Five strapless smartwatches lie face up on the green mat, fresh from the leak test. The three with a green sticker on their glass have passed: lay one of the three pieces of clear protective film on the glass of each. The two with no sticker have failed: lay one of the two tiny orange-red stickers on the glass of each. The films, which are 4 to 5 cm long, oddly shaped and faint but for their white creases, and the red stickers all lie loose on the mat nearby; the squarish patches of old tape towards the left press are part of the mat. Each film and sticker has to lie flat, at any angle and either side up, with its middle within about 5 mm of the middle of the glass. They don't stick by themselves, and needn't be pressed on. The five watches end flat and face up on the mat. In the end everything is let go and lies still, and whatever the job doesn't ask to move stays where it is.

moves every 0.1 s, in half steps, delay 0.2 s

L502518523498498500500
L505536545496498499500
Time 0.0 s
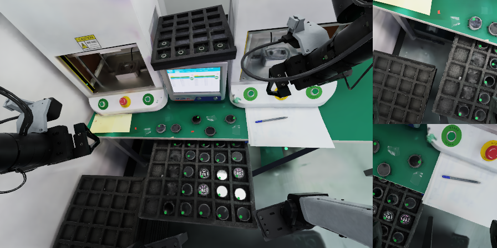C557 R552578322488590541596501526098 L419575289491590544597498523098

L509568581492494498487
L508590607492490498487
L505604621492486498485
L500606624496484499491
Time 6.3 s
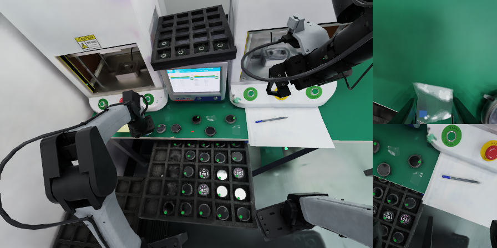C557 R552578322488590541596501526098 L431648338492598520593500537032

L556442506510498500500
L525454508510494500500
L506458510510494500500
L498458510510494502500
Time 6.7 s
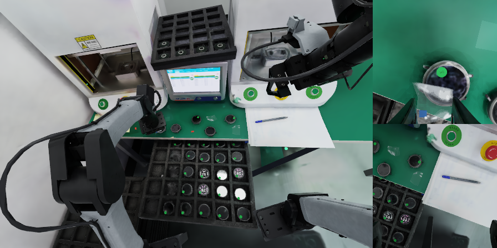C557 R552578322488590541596501526098 L444645337493598520594500534032

L498458510510496502500
L496458509510498502500
L496458509508498500500
L496458509508500500500
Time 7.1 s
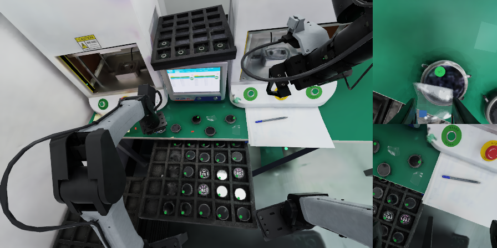C557 R552578322488590541596501526098 L444645337492598521593500536032

L496458509508500500500
L498460510508500500500
L498464510508500500500
L500474510506500500500
L499490504
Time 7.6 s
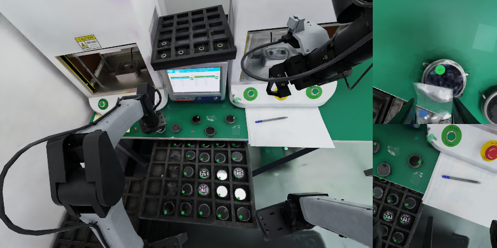C557 R552578322488590541596501526098 L444642337492597522593500536032

hold
L500506498
L500506498
L500504498
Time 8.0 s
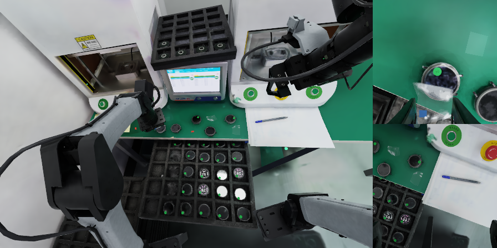C557 R552578322488590541596501526098 L444639338492597525593499536032

L500504500
L500504498
L500504500
L500504500
L500504500
L502504500
L502504500
L500504500
L500504500
L500504500
L502504500
L505520505
L508538508
L507546512
L507552512
L506544508
L507534506
L508526502
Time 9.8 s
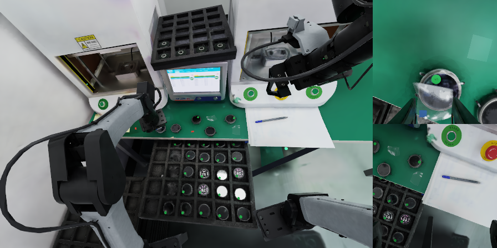C557 R552578322488590541596501526098 L444643340492597524593499536032

L506524500
L505522497
L503524495
L503524495
